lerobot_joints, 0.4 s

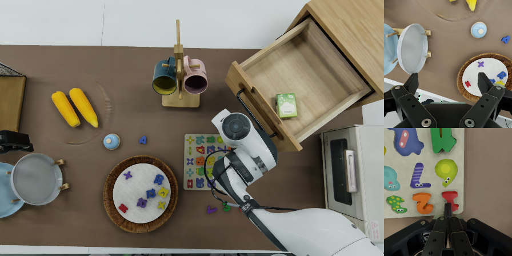R joints 9 22 14 -111 -18 125 -50, 557 -188 25, -1 -19 -98, 100 -9 1, 0. L joints 1 -5 -2 -94 1 82 -19, 489 418 355, -10 1 -100, 35 -94 -4, 87. Camera 481 -15 859, 15 0 -99, 1 -100 0
{"right_j1.pos": 9.2, "right_j2.pos": 22.0, "right_j3.pos": 13.8, "right_j4.pos": -110.9, "right_j5.pos": -17.5, "right_j6.pos": 124.8, "right_j7.pos": -50.4, "right_grip.pos": 0, "left_j1.pos": 1.0, "left_j2.pos": -5.4, "left_j3.pos": -1.9, "left_j4.pos": -94.1, "left_j5.pos": 1.4, "left_j6.pos": 82.2, "left_j7.pos": -18.6, "left_grip.pos": 99}

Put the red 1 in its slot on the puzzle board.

{"right_j1.pos": 8.7, "right_j2.pos": 22.7, "right_j3.pos": 14.2, "right_j4.pos": -110.1, "right_j5.pos": -16.9, "right_j6.pos": 124.9, "right_j7.pos": -51.0, "right_grip.pos": 0, "left_j1.pos": 1.0, "left_j2.pos": -5.4, "left_j3.pos": -1.9, "left_j4.pos": -94.1, "left_j5.pos": 1.4, "left_j6.pos": 82.2, "left_j7.pos": -18.6, "left_grip.pos": 100}
